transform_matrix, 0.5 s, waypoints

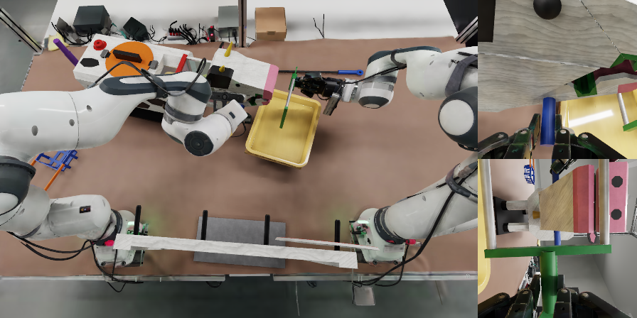R 534 -201 259, 25 97 -1, 0 1 100, 20. L 384 18 268, 64 -30 -70, -24 -95 18, 18. Camera -85 10 1040, 35 2 -94, 0 -100 -2
right matrix: -0.968 0.003 0.253 0.534 0.253 0.013 0.968 -0.201 0.000 1.000 -0.013 0.259; gripper: 0.020
left matrix: 0.727 -0.239 0.644 0.384 -0.049 -0.954 -0.297 0.018 0.685 0.184 -0.705 0.268; gripper: 0.018

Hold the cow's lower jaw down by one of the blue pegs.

right matrix: -0.968 0.003 0.252 0.534 0.252 0.012 0.968 -0.201 0.000 1.000 -0.012 0.259; gripper: 0.000
left matrix: 0.671 -0.239 0.702 0.382 -0.317 -0.948 -0.019 0.010 0.670 -0.210 -0.712 0.204; gripper: 0.000
